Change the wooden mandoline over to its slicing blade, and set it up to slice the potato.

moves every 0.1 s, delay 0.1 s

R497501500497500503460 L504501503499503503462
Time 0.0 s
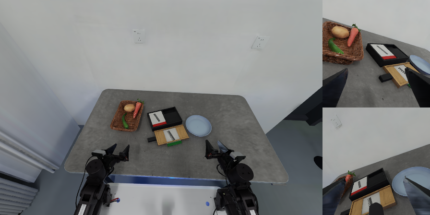C548 R573654332477503597587545519088 L452672334536516592587460473088

R494502501495500506460 L508502506498506505462
R490504502490500511460 L515502511497512510475
R487506503487500514466 L520499515498515513493
R486506503485501516478 L522499517499517514500
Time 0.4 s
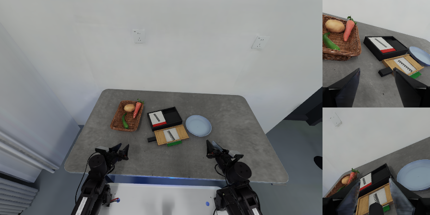C548 R568655332473510596581556517031 L456675337544527586588466466051

R487506503484501517491 L522499517499518514500
R487506503484501517500 L522500517498518514500
R485506503484501517500 L523501517498518515500
R484507503484501517500 L523503516498518515500
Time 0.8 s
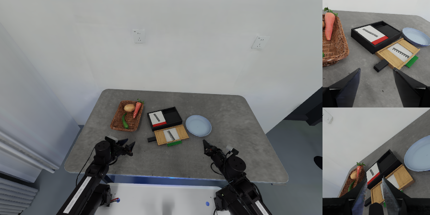C548 R563657333469522593569572506022 L463676343555538574584477450050

R485506503485501517500 L522504516497518515500
R485506502485501517500 L521505516496518515500
R484505502485500517500 L521506515496518515500
R483505502484500518500 L521508514495518514500
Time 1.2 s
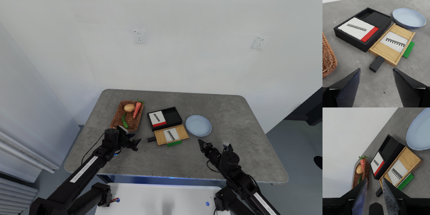C548 R556660334463533587551585489022 L472678350562554557572490432050

R482505502484499518500 L521508514495518514500
R481505501484499517500 L521511514495518515500
R482505501485499517500 L520514513495518515500
R486504501488500514500 L519519513495518515500
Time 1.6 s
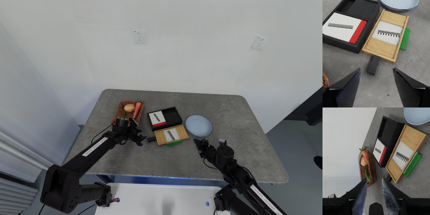C548 R549662334454541579533590473022 L480681356562568539557496418050

R489502502491500511500 L518521513495517514500
R494499502495500506500 L511515508496511510500
R497498502498500503500 L508514505497509508500
R500498501 L508514506497509508500
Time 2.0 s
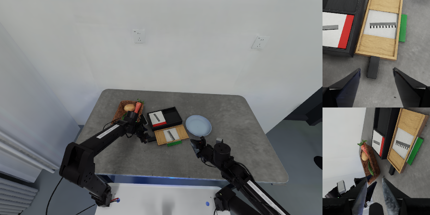C548 R546663334449542575524591465022 L485686360557578526543499410050

L508516507497509508500
L507514505497507506500
L505510503497505504500
L504509502498504504500
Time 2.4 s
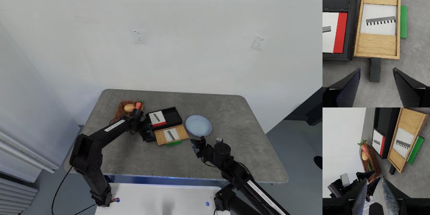C548 R546663334449542575524591465022 L488690363553583519535499406050

L503509502498504504500
L503509502498504503500
L503509502498504503500
L504509502498504503500
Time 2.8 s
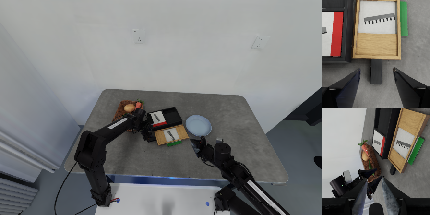C548 R546663335450542575524591465022 L489692364551584517531500405050

L503508501498503503500
L501506499498502502500
L500503499
L500503499
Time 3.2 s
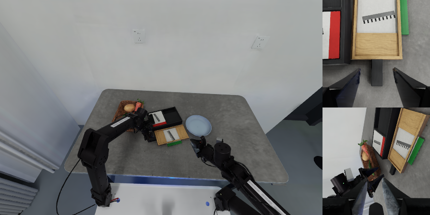C548 R546663335450542575524591465022 L490693364549586515529500404050

L500503500
L499504500
L499502499
hold
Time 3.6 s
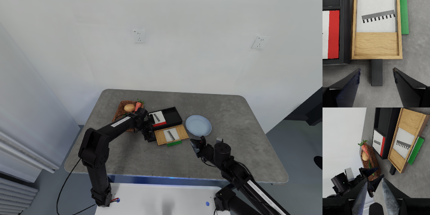C548 R546663335450542575524591465022 L490694364549586514528499404050

hold
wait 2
L503509501
L506517502
L508528503
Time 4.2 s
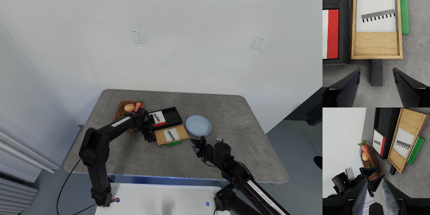C548 R546663335450542575524591465022 L491696365549586513528499404050

L510535503500500499500
L506524503
L503519503
L503519502
